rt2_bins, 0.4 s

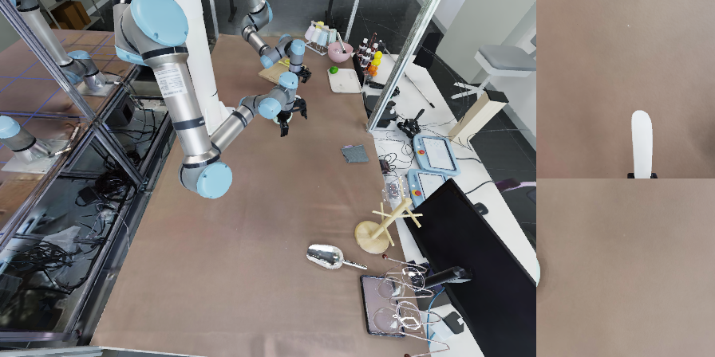R 431 -248 195, -5 17 -98, 23 -96 -18, 87. L 493 202 93, -1 3 -100, -46 -89 -2, 14. Camera 417 -1126 1005, -3 57 -82, 100 7 1

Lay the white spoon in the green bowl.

0 128 128 128 128 128 128 1 113 49 151 121 123 130 254
